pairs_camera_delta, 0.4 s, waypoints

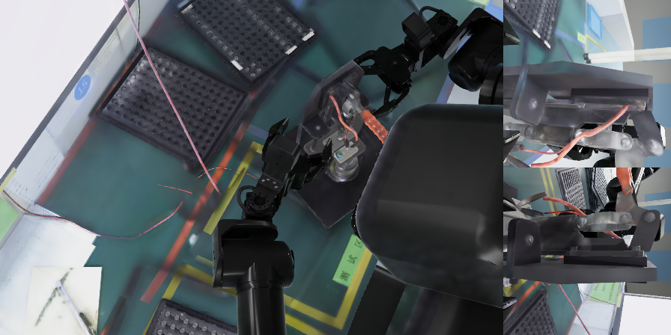R 195 -128 1168, -78 62 3, -59 -75 30, 82. L 107 -66 1142, 47 -69 55, 88 45 -18, 83. Camera 1207, 0 -37 -93

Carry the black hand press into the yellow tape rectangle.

R: position x=-4 y=+3 z=-1 rotation rx=+0.0 ry=-0.2 rz=-0.3 grip=-37 | L: position x=+2 y=-2 z=+3 rotation rx=-0.2 ry=-0.1 rz=+0.1 grip=-32
